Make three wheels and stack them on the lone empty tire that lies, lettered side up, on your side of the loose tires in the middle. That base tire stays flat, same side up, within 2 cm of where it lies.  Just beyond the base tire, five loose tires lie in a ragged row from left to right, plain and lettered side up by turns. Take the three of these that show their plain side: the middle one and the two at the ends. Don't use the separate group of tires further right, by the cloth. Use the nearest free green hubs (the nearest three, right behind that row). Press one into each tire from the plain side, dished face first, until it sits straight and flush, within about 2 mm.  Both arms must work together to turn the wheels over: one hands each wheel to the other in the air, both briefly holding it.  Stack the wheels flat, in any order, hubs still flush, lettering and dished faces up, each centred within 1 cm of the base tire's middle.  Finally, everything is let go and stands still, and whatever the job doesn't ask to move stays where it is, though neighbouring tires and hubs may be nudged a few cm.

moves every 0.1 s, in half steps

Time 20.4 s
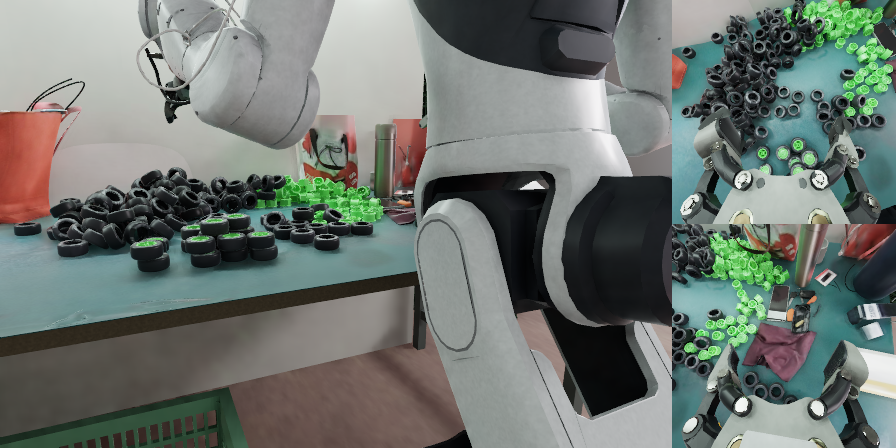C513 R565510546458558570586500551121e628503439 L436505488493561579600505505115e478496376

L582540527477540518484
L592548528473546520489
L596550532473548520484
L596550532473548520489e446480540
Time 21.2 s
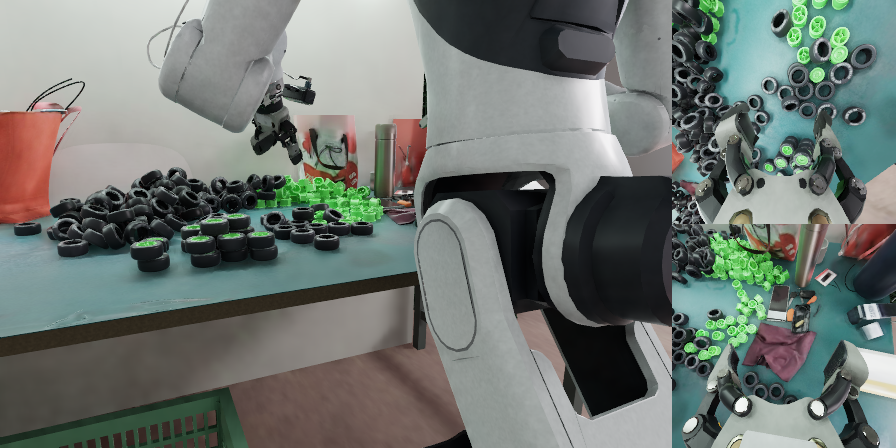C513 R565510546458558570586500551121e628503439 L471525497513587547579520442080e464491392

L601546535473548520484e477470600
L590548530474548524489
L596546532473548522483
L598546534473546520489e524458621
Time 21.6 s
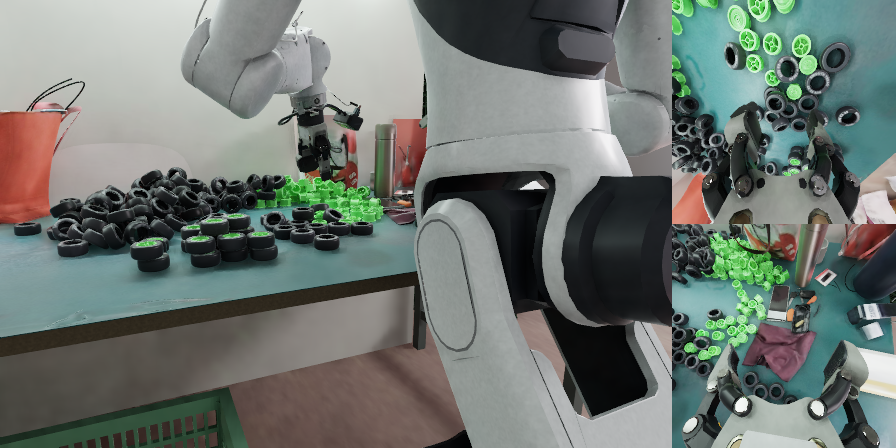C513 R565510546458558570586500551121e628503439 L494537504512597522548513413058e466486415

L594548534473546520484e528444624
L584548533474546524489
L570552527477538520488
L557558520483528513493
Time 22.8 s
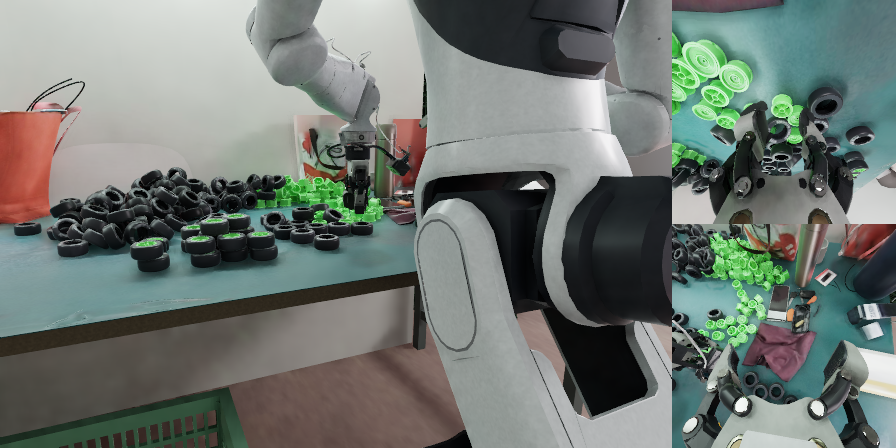C513 R565510546458558570586500551121e628503439 L513557509501600500516499401039e480473441

L496498502
L496498502
hold
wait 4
L496510500
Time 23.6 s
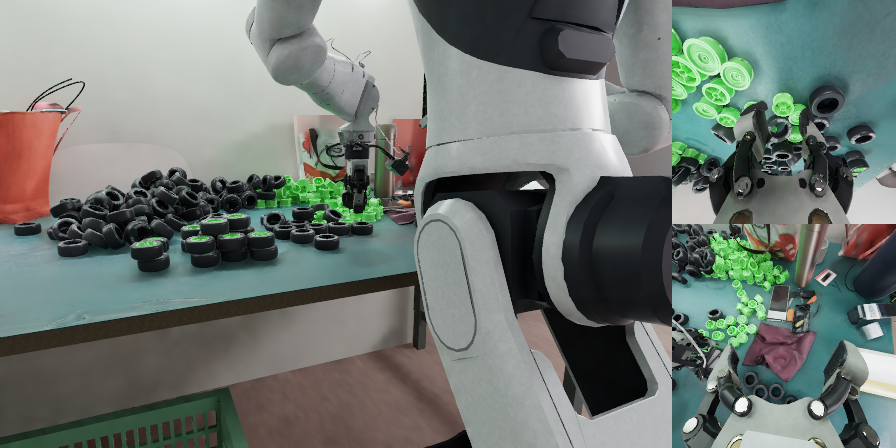C513 R565510546458558570586500551121e628503439 L512557510501600500516500401039e480473441

L494518502
L496520500
L504518500e501484512
L504516498e499480514
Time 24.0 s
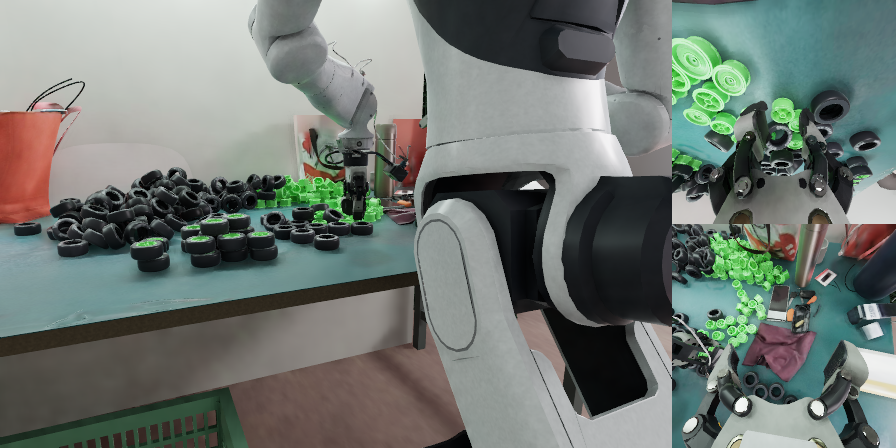C513 R565510546458558570586500551121e628503439 L512561510502600499516499401039e481472442

L494512502
L498512502
L502514502
L502512500
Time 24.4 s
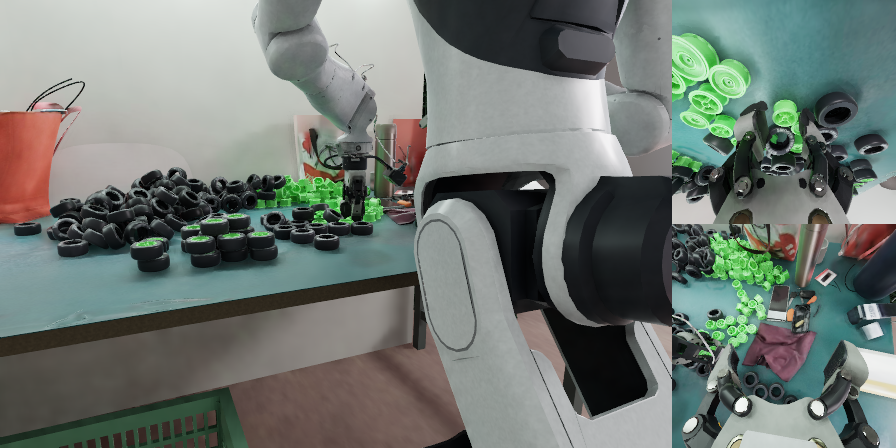C513 R565510546458558570586500551121e628503439 L511563510501600500516500401039e481470443

L500506498e499488508
L500504496e497488508
L494500502500502504479
L498500502500500502479
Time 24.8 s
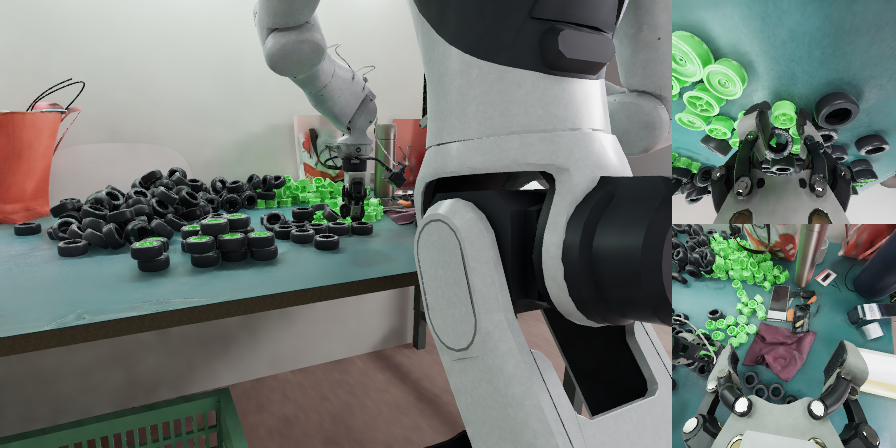C513 R565510546458558570586500551121e628503439 L511564510500600500516500401032e481469444

L504500500500500500486
L504500498500500500487
L504500498500500500487
L500502498500500500487
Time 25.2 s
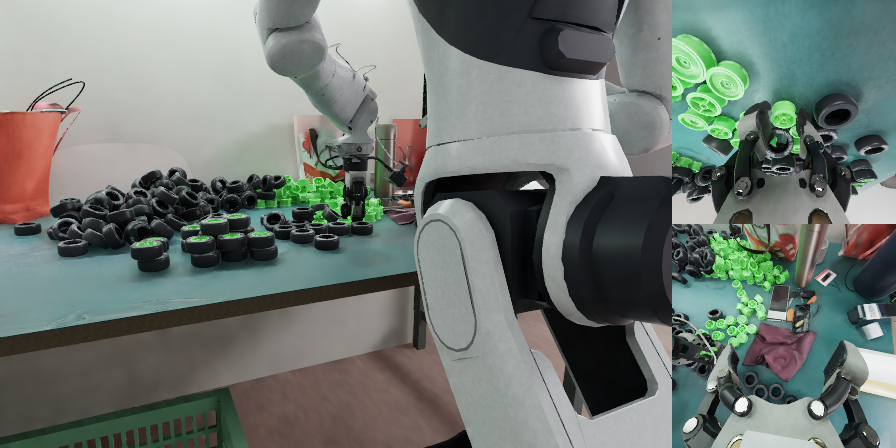C513 R565510546458558570586500551121e629503439 L511563510500600500516500401032e481469444

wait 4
R498502494500496502500 L500488500
R495502488502490504500 L500476500
R492506474503478510492 L498446504
R490510465505468514492 L498420504502498500490
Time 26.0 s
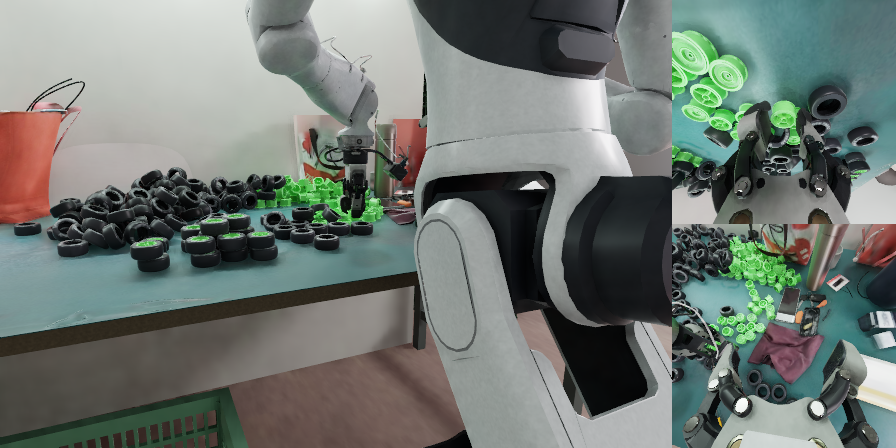C513 R562510542446554565578504562116e632502436 L511557509500600499516499401032e476468443

R489516453505460518487 L477422489502474500490e433466490
R486522445505454520491 L458434471502452500490e418470477
R490524443505452520487 L435458458502444504490
R488526441505452520491 L443472456502444500490
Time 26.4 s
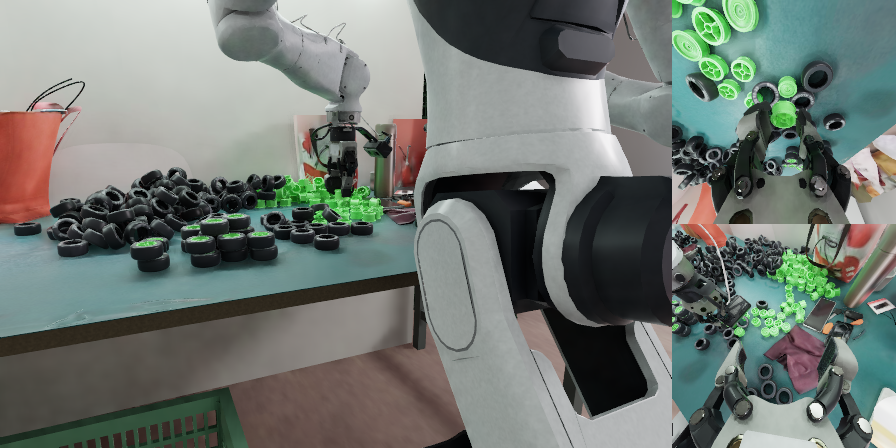C513 R557512530419540543551510586101e642499432 L502546503500600500549500413032e462464438

R488524443505452522487 L449482449500442498490
R486524443505452522491 L447482449500440500490e437480456
R484524443505452520487 L451496453500444500490e445476462
R480520443505450522491e555464575 L445506460500450502490
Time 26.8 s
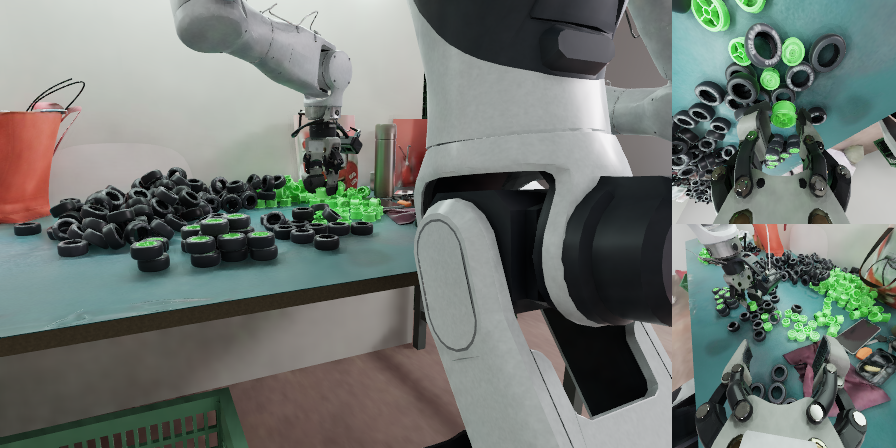C513 R553515517403522512515511598085e647495438 L492544493500600500581500441032e452462429

R480518445505450522487e586430621 L468528474500470500490
R486528437507446518491 L489544489500490500490
R486530435507446518488e533426640 L500538498e505498508
R486526441505448518493e496446629 L502526500e503490512
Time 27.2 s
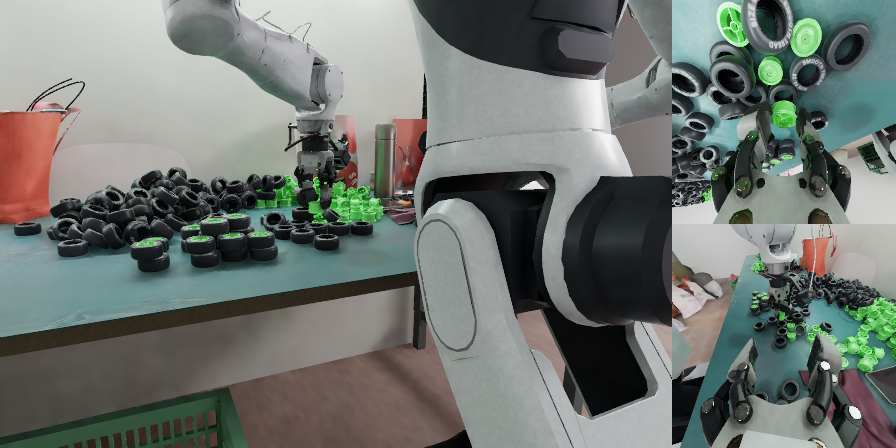C513 R549518505402506480480506598071e657484460 L489551490501600500586499449032e450463427

R491522452505458512492e478468596 L498508504
R494518466505468508495
R493508482505480508495 L500496504
R493504490502488506500 L500496504e497482510
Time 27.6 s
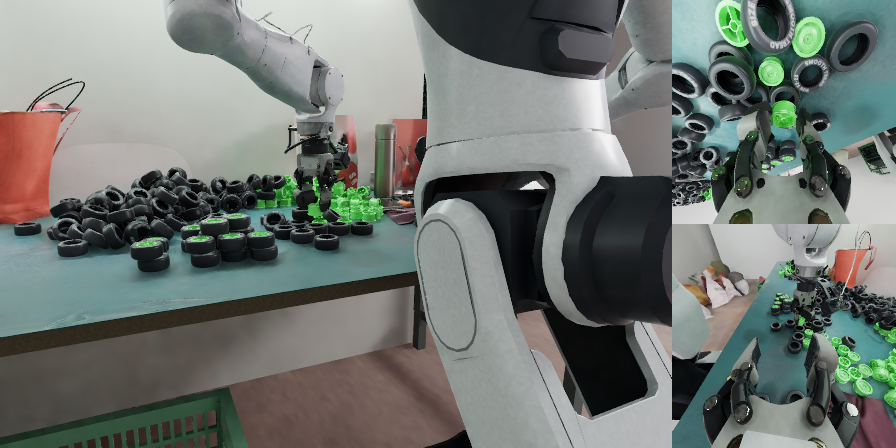C513 R548520499408501460460501592064e653481473 L489552490500600499586499449032e450462428

R496502496e493490520 L500496504e497482510
Re501488514 L496498504
hold
hold
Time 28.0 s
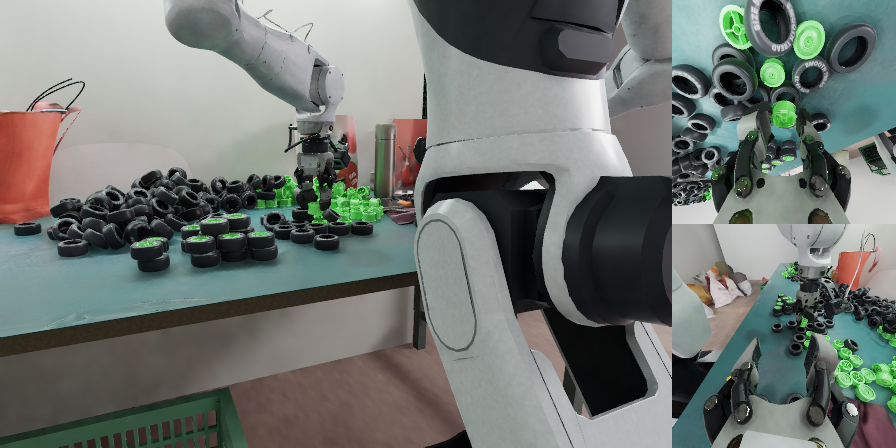C513 R547521498409500459459500591063e652480475 L489552491500600500586500448032e450461429

hold
hold
hold
hold
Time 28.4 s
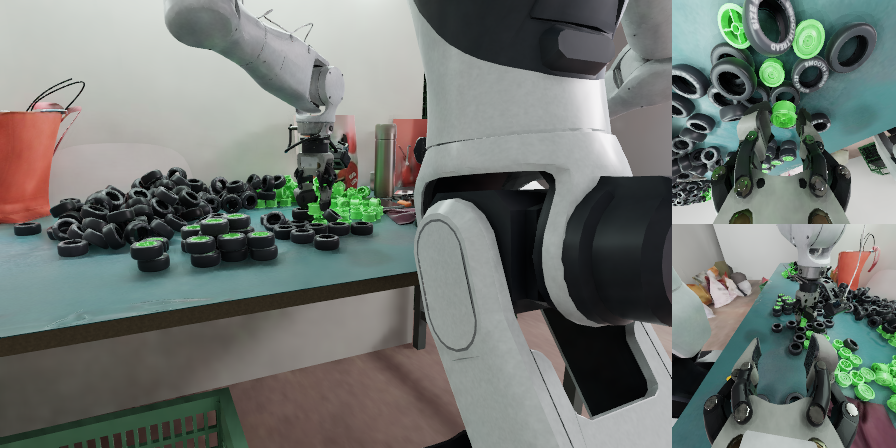C513 R547521498409500459459500591063e652480475 L489552491500600500586500448032e450460429

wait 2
L500502500
L500504500
L500510498
L502514498
L502516496
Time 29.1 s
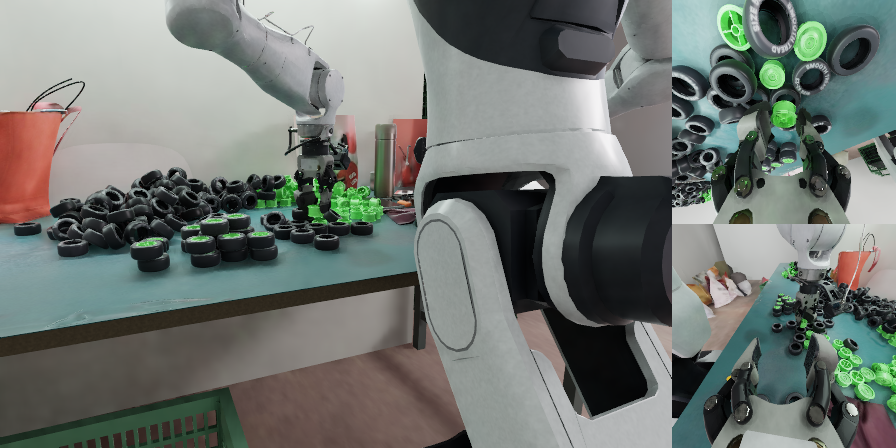C513 R547521498409500459459500591063e652480475 L489553491500600500586500449032e450461429

L502516496e503494508
L500518496e503492508
L496514500
L498510500
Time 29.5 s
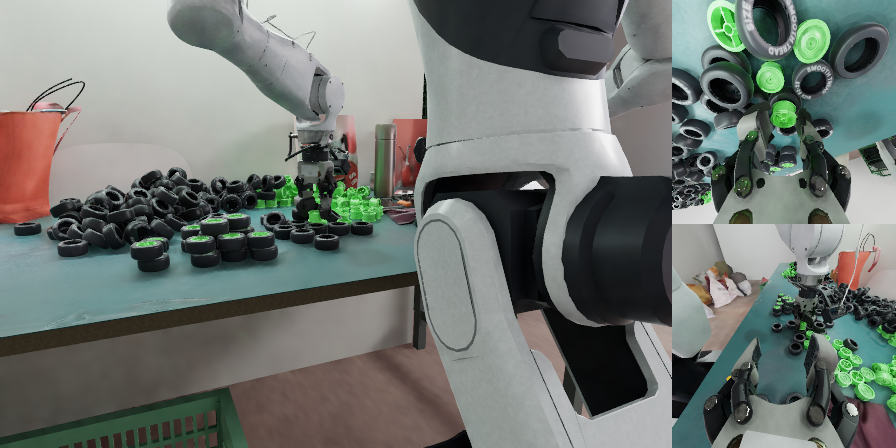C513 R547521498409500459459500591063e652480475 L489556491500600500586500449032e451460430

L502510498
L502514498
L500516496
L502514494
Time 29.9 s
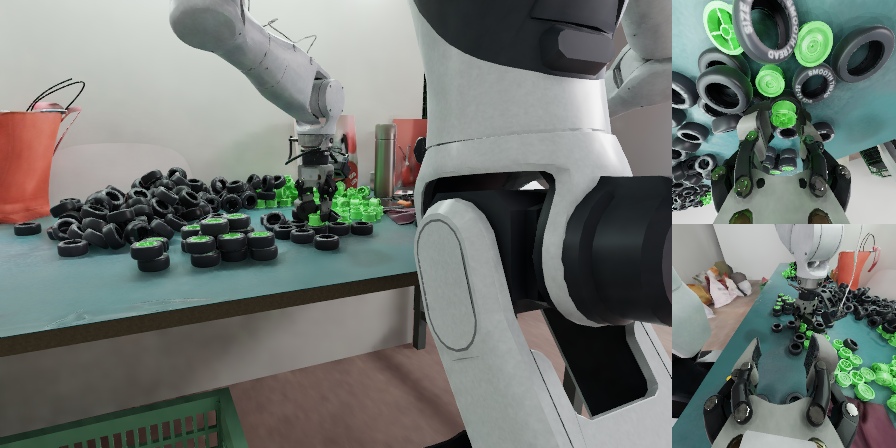C513 R547521498409500459459500591063e652480475 L489558491500600500586500449032e452461430

L503514490
L503510492
L503506490
L505502488
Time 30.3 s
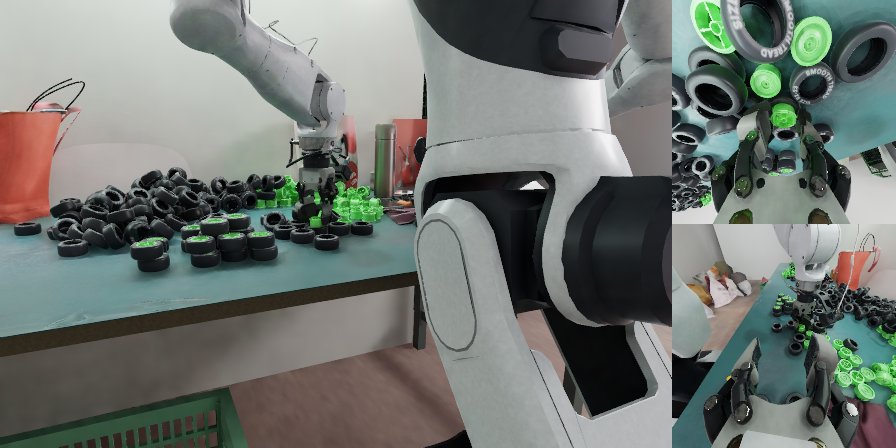C513 R547521498409500459459500591063e652480475 L490559490500600500586500449032e452462430

L507502484
L505502484
L505504482
L503504482
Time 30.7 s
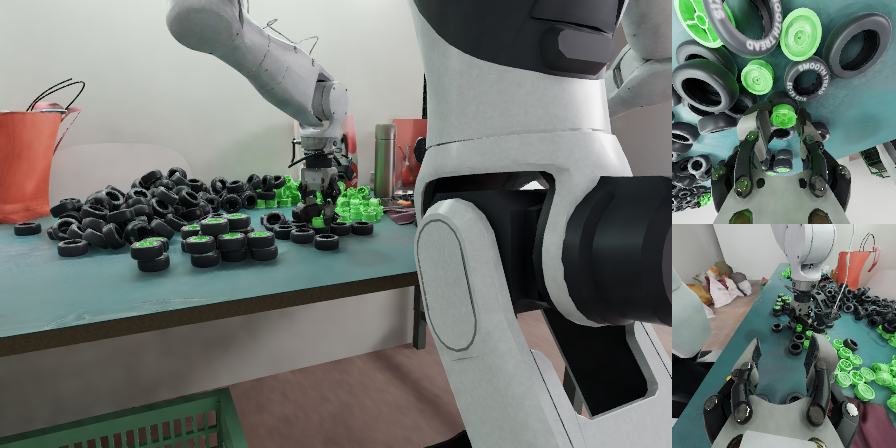C513 R547521498409500459459500591063e652480475 L491559487500600500586500449032e451462429

L501504488
L499504492
L500502494500500500514
L500502494500500500508
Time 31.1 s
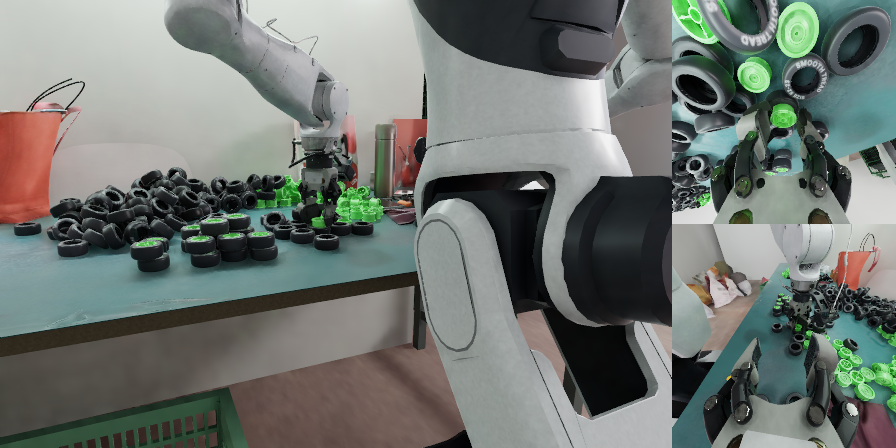C513 R547521498409500459459500591063e652480475 L492559487500600500586500449037e451462429

L500498494498500500505e496490502
L498492496e494486504
L496488502
L498486502
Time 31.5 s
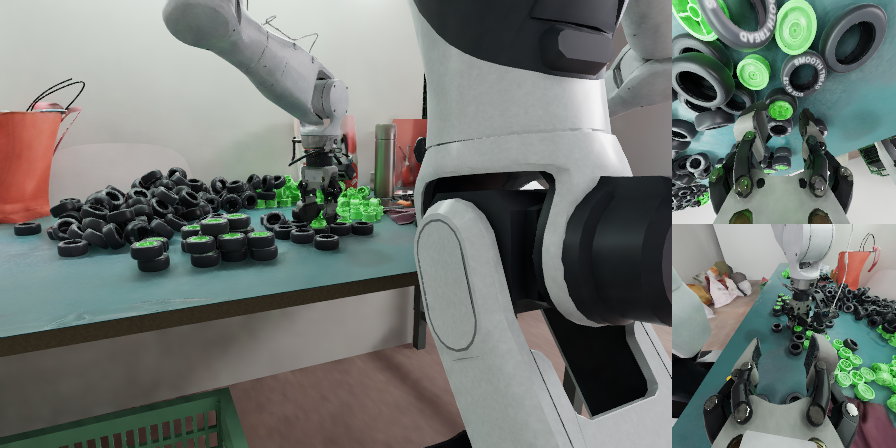C513 R547521498409500459459500591063e652480475 L491558486500600500586500449039e450460429

L498486498
L498486500
L498490500502500500477
L498494500502500500477
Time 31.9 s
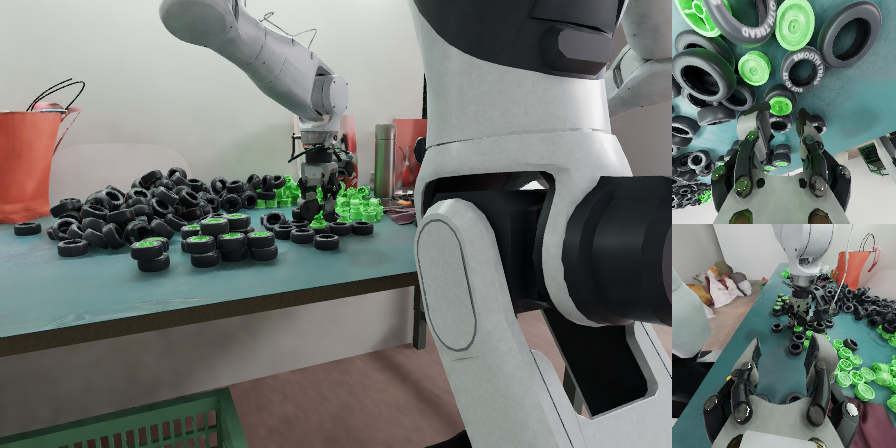C513 R547521498409500459459500591063e652480475 L491556486500600500586500449025e449459429

L498502502500500500485
L498508502
L500508502
L502512498
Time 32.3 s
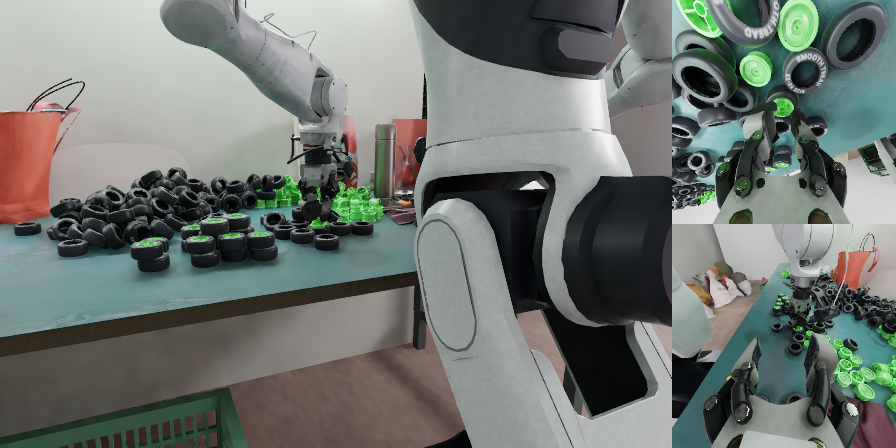C513 R547521498409500459459500591063e652480475 L491557486500600500586500449017e449460429

L502514500
L502512498
L502512498
L502514498
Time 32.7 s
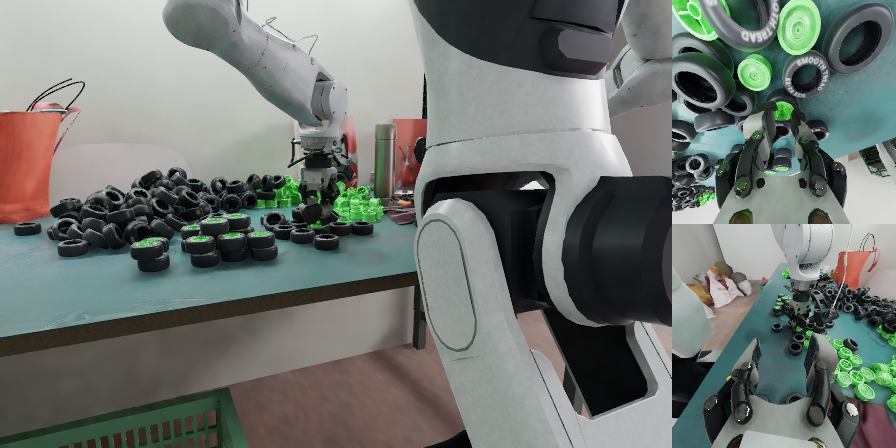C513 R547521498409500459459500591063e652480475 L491560486500600500586500449017e450460429

L500514498
L500508498
L502504498
L502504498
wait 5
L500492498
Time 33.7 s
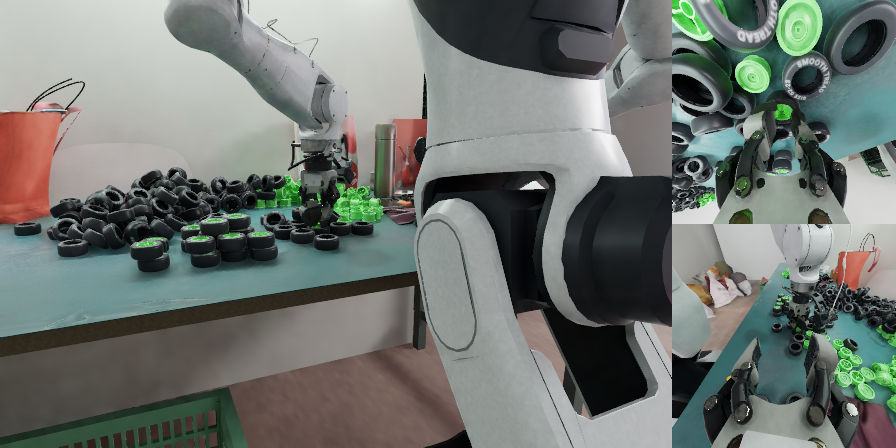C513 R547521498409500459459500591063e652480475 L491561486500600500586500449017e451461429

L500480498
L500482498500500500540
L500490502502500500540
L500506500500500500530
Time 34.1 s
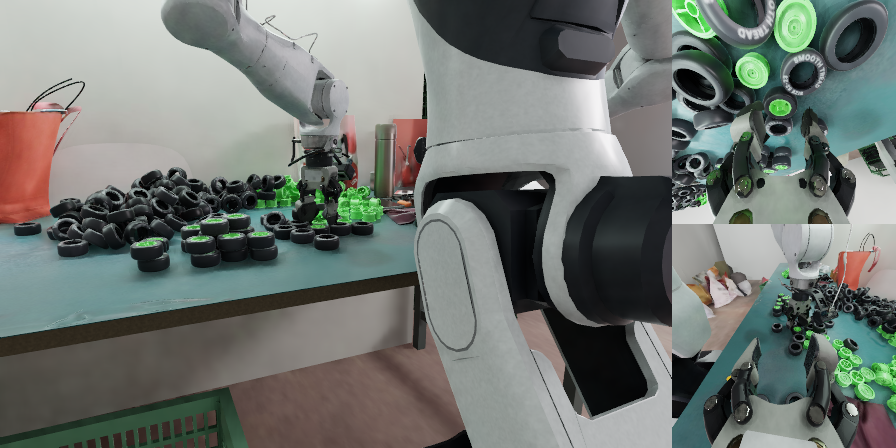C513 R547521498409500459459500591063e652480475 L491559486500600500586500449052e450460429

L498516502500500500512
L500516500
L502514498
L502514498
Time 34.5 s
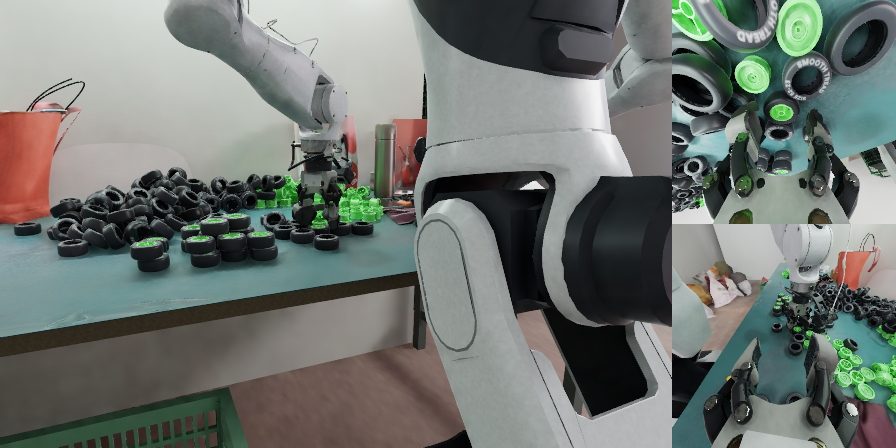C513 R547521498409500459459500591063e652480475 L491561486500600500586500449059e451461429

L500516498
L500516498
L502516498
L502512498
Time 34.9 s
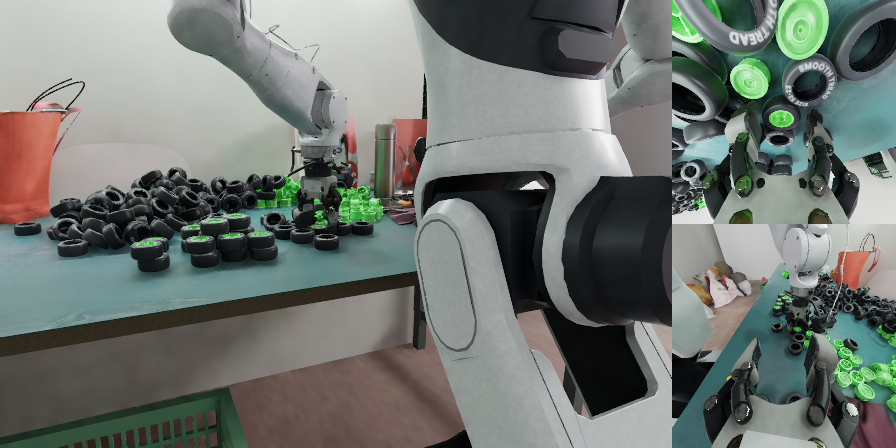C513 R547521498409500459459500591063e652480475 L491564486500600500586500449059e452462429

L502506498
hold
L502502498500500500476
L502502498500500500476
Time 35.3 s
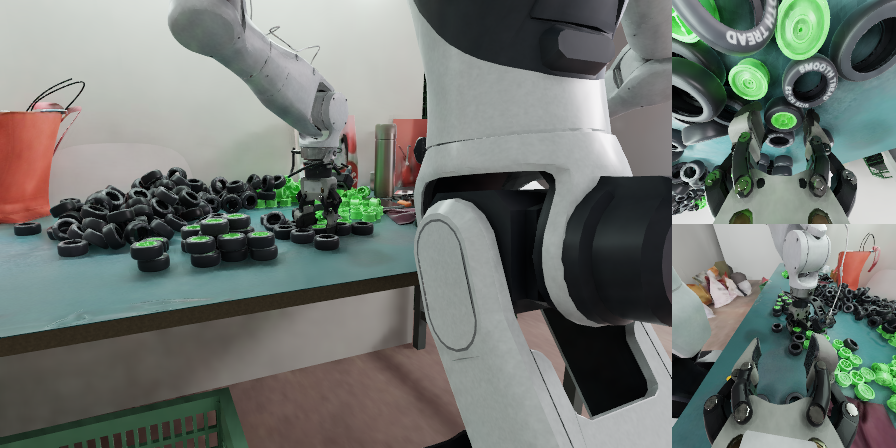C513 R547521498409500459459500591063e652480475 L491564486500600500586500449052e452463429

L502502498500500500484
L502502500500500500485
L502500500500500500485
L502500500
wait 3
L500490500
L500480500
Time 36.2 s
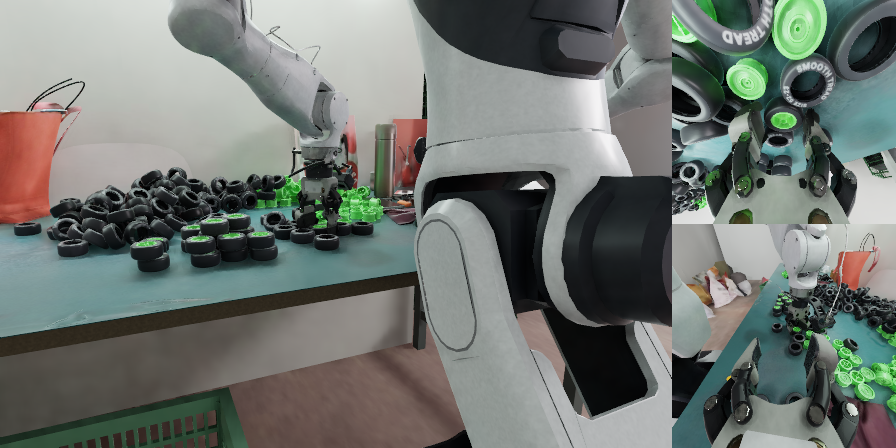C513 R547521498409500459459500591063e652479475 L492564485500600500586500448051e451462429

L500450500
Re505480518 L496426504
Re506474524 L507416508501490480490
L518416507499482462490
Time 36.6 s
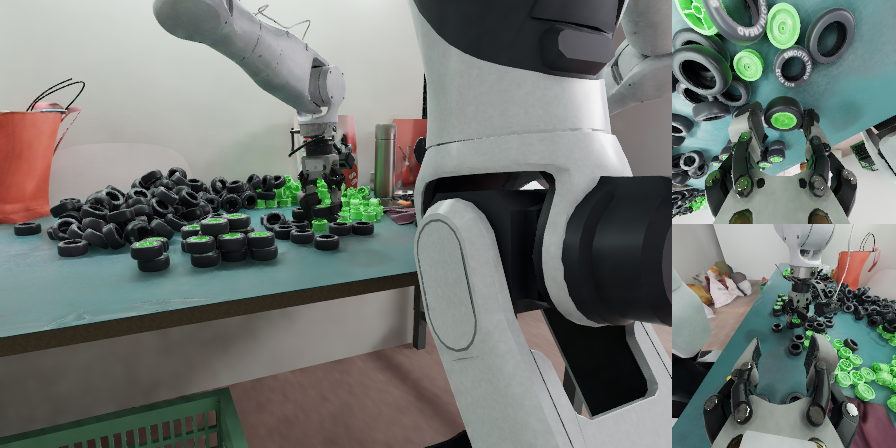C513 R547521498409500459459500591063e652477477 L494551485510599498587490452051e447458426

L516434507501476454490
L522452505501476450490
Re503478520 L522468499497474448490
Re503476522 L522470501497474448490
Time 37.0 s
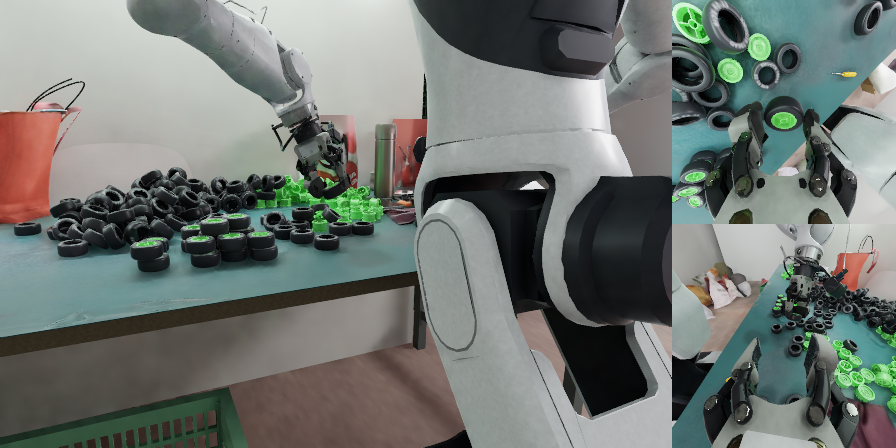C513 R547521498409500459459500591063e652476479 L501541485546589502584457467051e441458416

L518470499499474448490
L518470499497474450490e495530448
L518472499497474450490e501534452
Re501480516 L522472499497474448490
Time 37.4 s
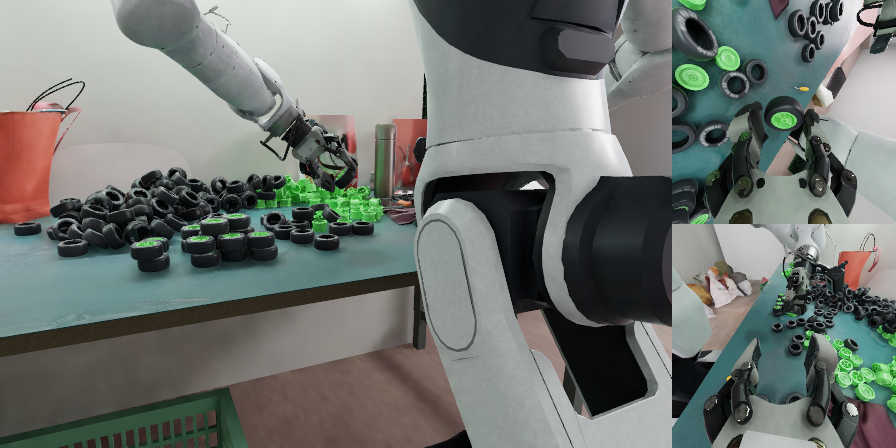C513 R547521498409500459459500591063e652475480 L507534485575565511566427482051e440464407

R492500497e499482518 L518474497495472448490
R485502491 L520474497495474448490
R463500482 L520474497497474448490
R444498474 L520474499497474450490
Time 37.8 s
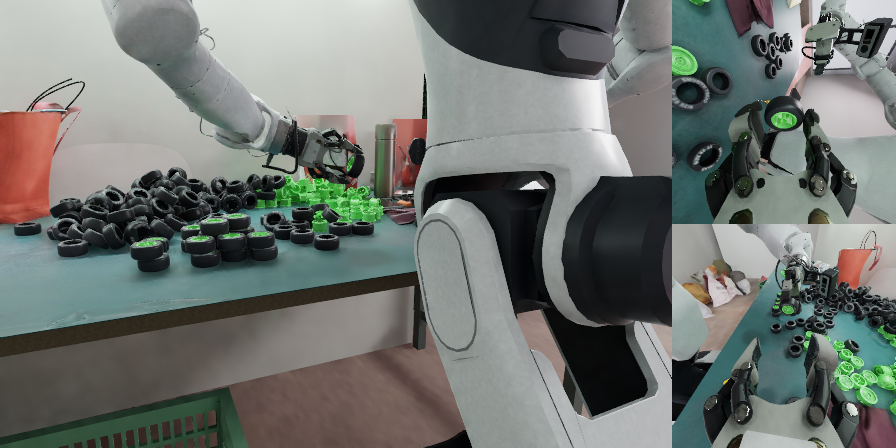C513 R543521497409501459459500591063e650474482 L512527485591533525536407494051e442470400

R425496463 L518476497495476452490
R417496459 L518478497497478454490
R423494461e467512514 L516482497498482464490
R436494468e471508516 L514486497496486472490
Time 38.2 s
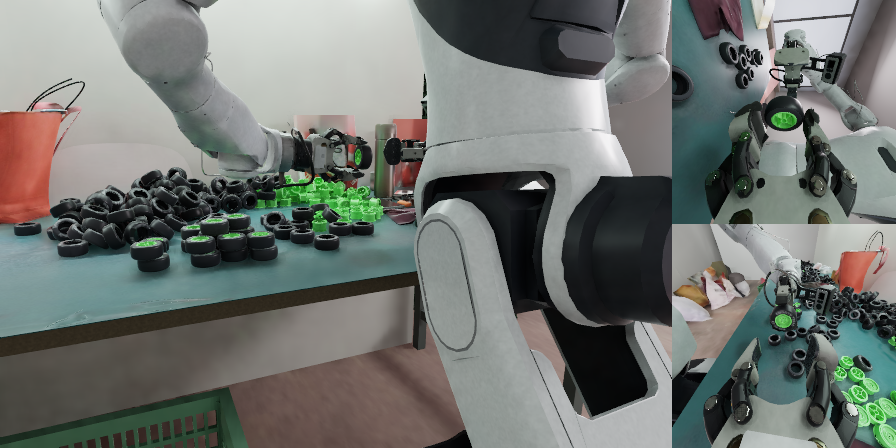C513 R528521490409501459459500591063e645478483 L516522484592507538507400499051e445475395

R458500477 L508488501499490482490e517522485
R473498484 L504494502499494488490e515518489
R487500493 L500496500500498494490
R494500494
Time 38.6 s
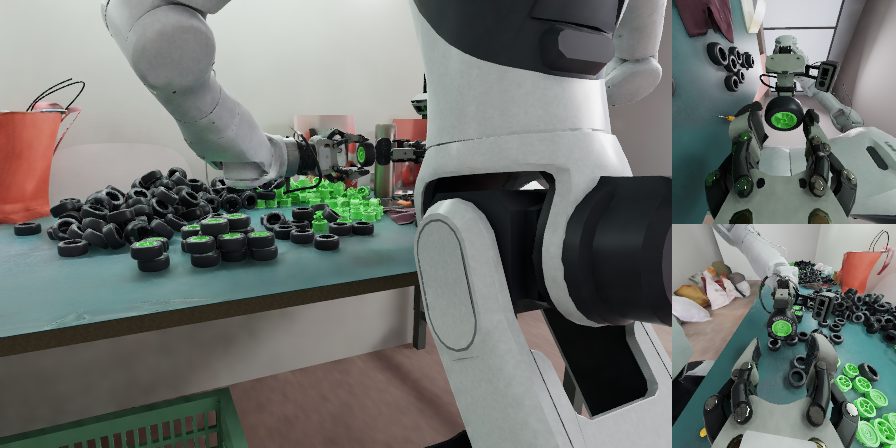C513 R524521488409500459459500591063e642479484 L517521484591500541500400500051e448478393

R496500496
R496500496
R498500496
hold
hold
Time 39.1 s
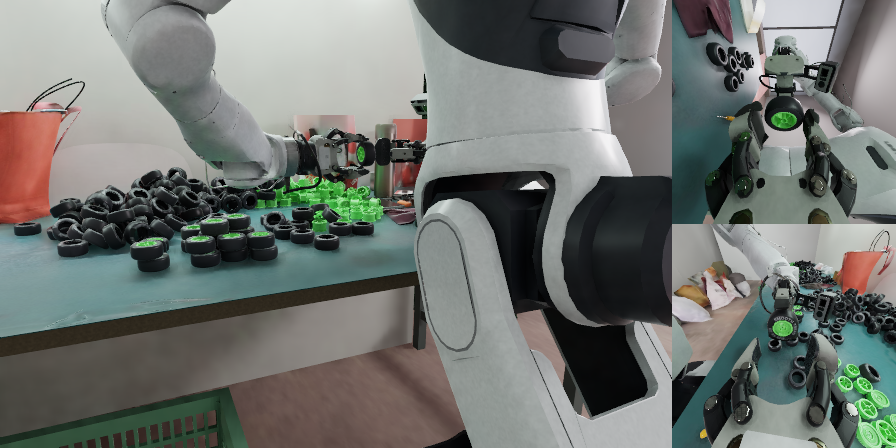C513 R523521487409500459459500591063e642479484 L517521484591500541500400500051e448478393

hold
hold
R496500498
R492502495
R481502487
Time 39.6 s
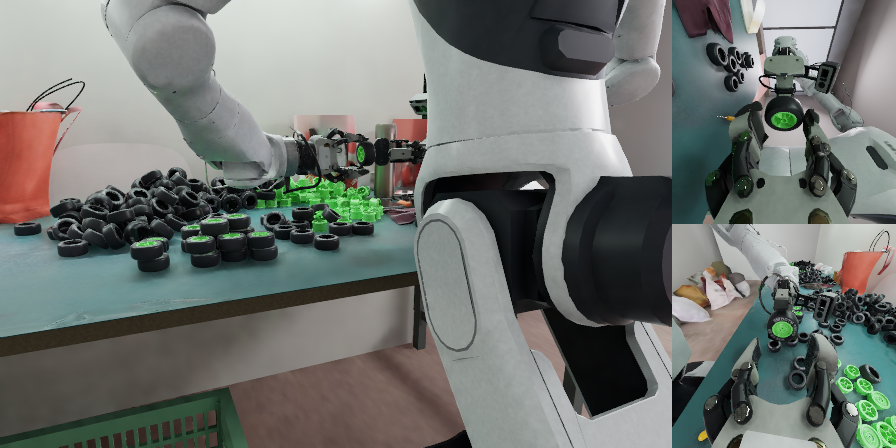C513 R522521487409500459459500591063e641479484 L517521484591500541500400500051e448478393

R477504483
R479502485
R483502489
R485502491
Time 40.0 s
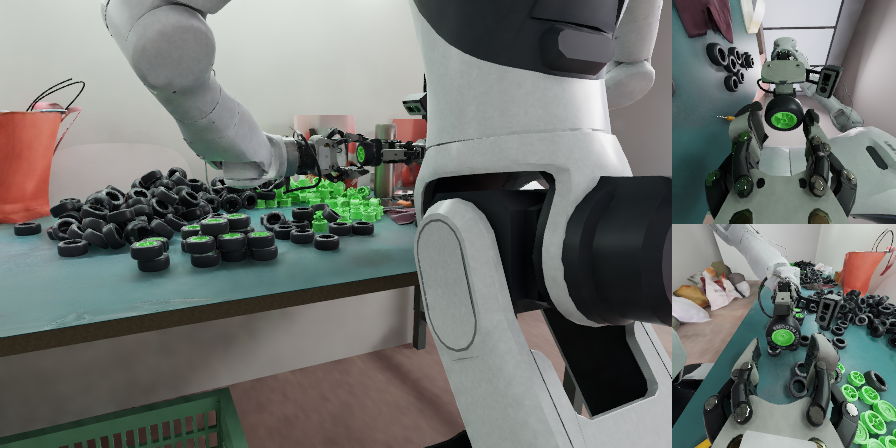C513 R518521485409500459459500591063e639481484 L517521484591500541500400500051e448478393

R485502491
R487502493e493496509
R487502493e493496509
R487500493
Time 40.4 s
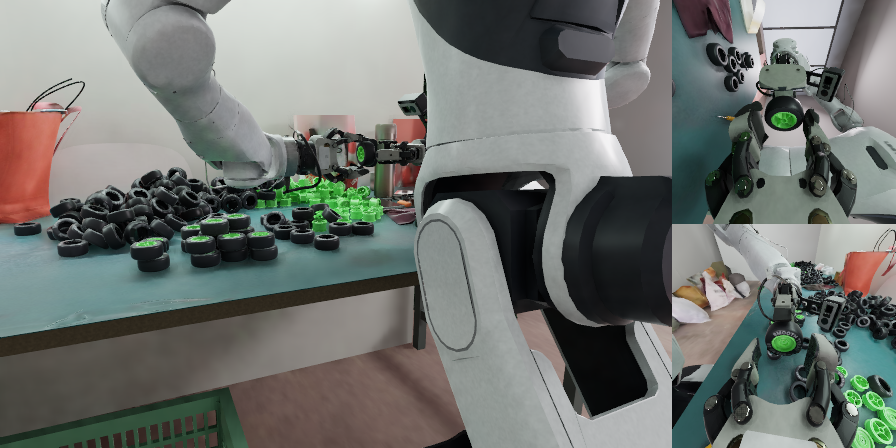C513 R515521483409500459459500591063e637481485 L517521484591500541500400500051e448478393

R492502497
hold
R500502500500500498472
R500502500500500498472
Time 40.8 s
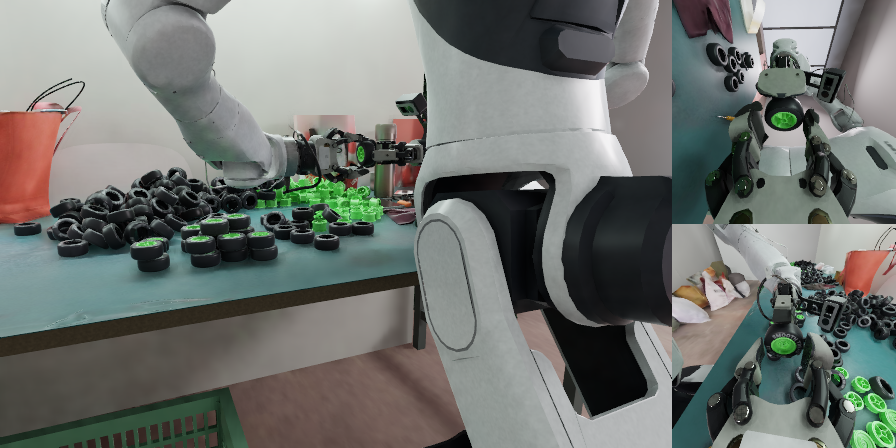C513 R515521483409501459459501591052e637481485 L517521484591500541500400500051e448478393

R500500500500500500482
R500500500500500500484
R500500500500500500484
R500500500500500500484
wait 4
L500500500500500500514
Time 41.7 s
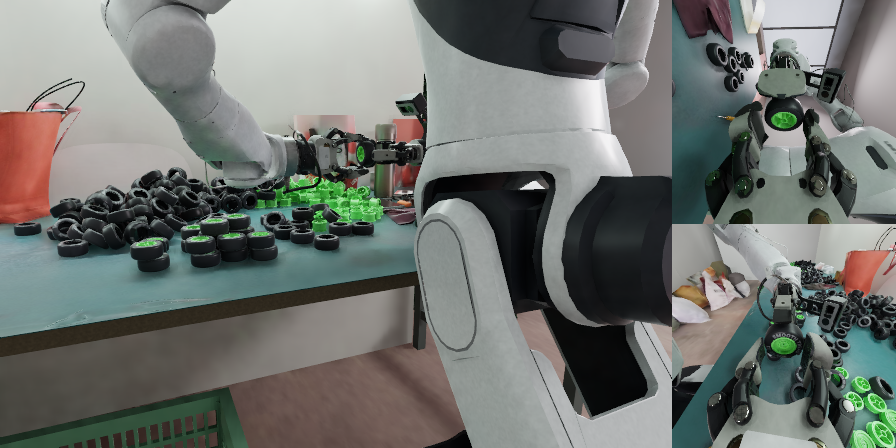C513 R515521483409501459459500591052e637481485 L517521484591500541500400500052e448478393

L500500500500500500513
L500500500500500500510
hold
hold
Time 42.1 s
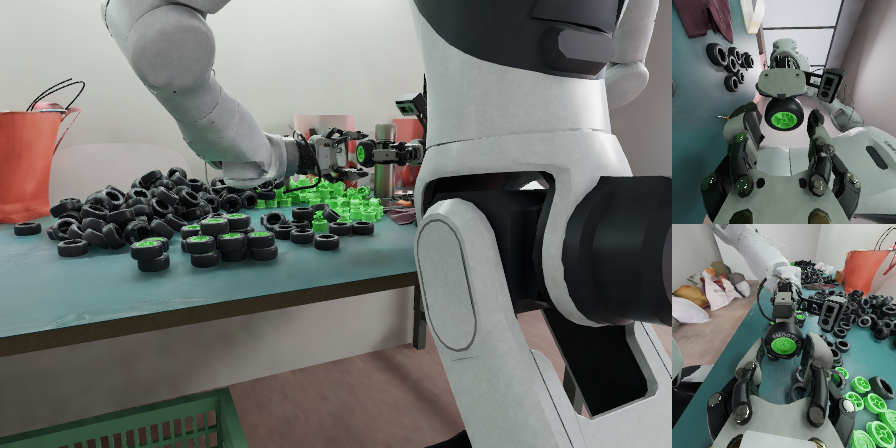C513 R515521483409501459459500591052e637481485 L517521484591500541500400500062e447478393

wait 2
R506502502502502496490 L490500497
R510506501503502490490 L481500491
R502514494510502473490 L453502483500498506500
R487518487516502463490 L432504476499496510500
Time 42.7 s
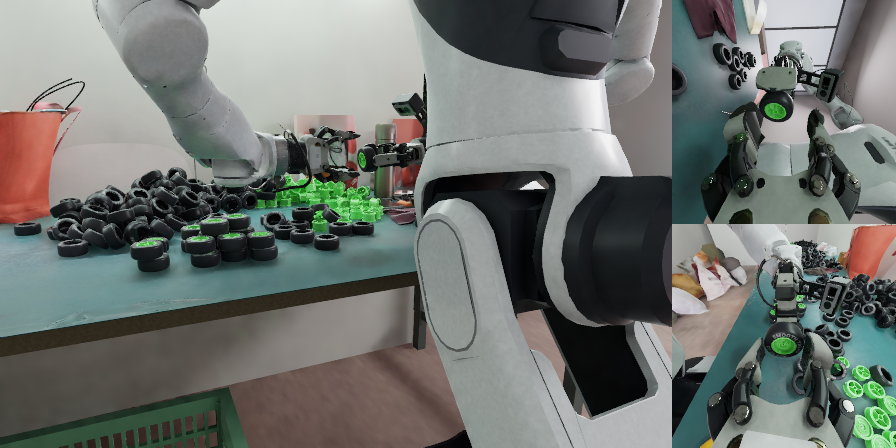C513 R515525482409516461461502592052e639479486 L510521482591502541502400500063e445475390

R476514477519500455490 L414504478494490528500
R470518472523500446490 L408506480489486547500
R466516468525500446490 L405500484489484553494
R463514462523500446490 L409496488492484555494e466424444
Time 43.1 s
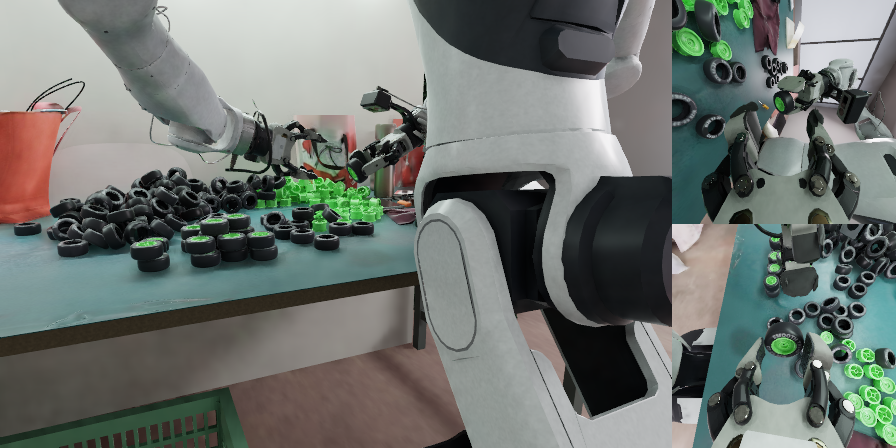C513 R510531478423556469464503593052e634476490 L491523479580534549534407510059e436461380

R463516462523500446490 L411496488490484555492
R461516462523498446490 L413496488489484553500
R459516463523498446490e366512511 L413498488490486555494
R460518465522500444490e350508500 L413496490492486555500
